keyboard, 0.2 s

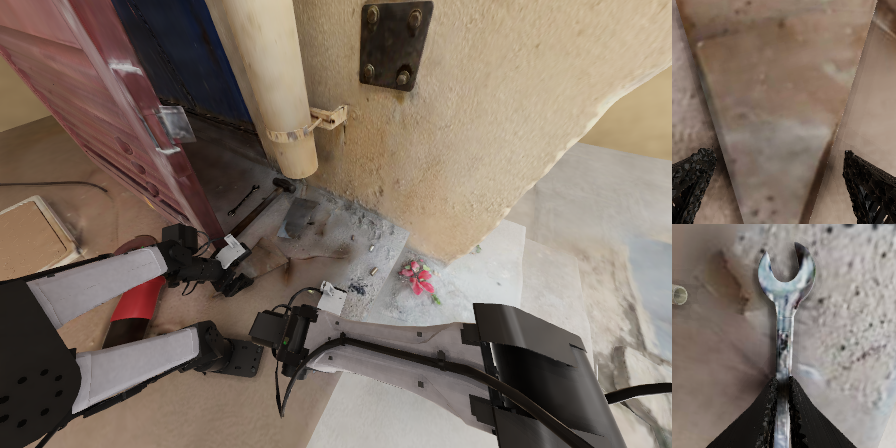R -51 550 74, 6 96 28, 93 4 -36, 11. L -319 552 220, 31 91 28, 73 -3 -69, 94. Camera 865, -4 81 58, 100 5 0

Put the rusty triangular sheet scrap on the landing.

R> f4 x11 L> d1 f2 w1
